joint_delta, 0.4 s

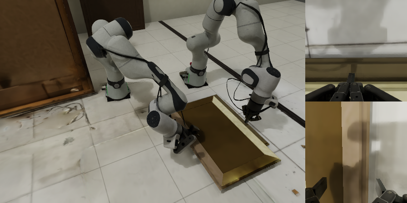R joints -11 41 35 -112 35 147 -22, 559 34 56, -9 64 -77, 11 -76 -64, 88. L joints 13 17 -2 -134 -4 151 -84, 504 411 54, 0 -3 -100, 99 15 0, 0. Camera 1116 -327 899, -73 18 -66, 24 97 0

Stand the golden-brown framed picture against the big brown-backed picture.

R518532496512496526498501 L500538498515499520500501
